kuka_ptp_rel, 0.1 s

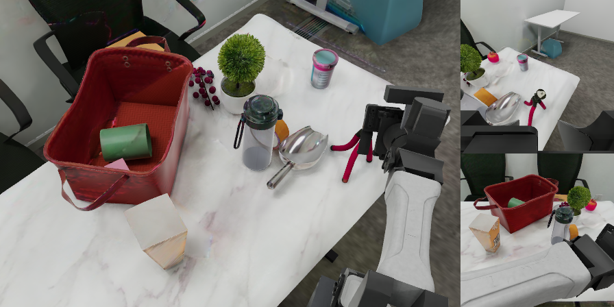R joints -87 57 49 -23 -13 -7, 48 -308 201, 27 -82 -51, -95 -31 -1, 74. Camera 110 318 912, 24 -53 -81, -91 -42 0

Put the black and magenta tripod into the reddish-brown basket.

PTP_REL {A1 0.33, A2 2.98, A3 -0.39, A4 3.45, A5 0.28, A6 0.17}
